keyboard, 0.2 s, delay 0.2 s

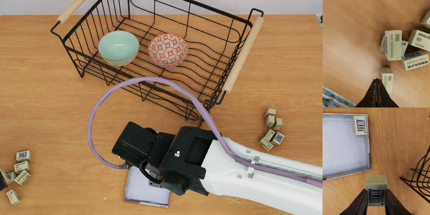R 13 599 215, -4 90 44, 18 -43 89, 19. L -378 665 154, -7 98 16, 79 -4 61, 0. Camera 721, 0 87 49, 100 0 0

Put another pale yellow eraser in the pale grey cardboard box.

R> f1 x7 L> r1
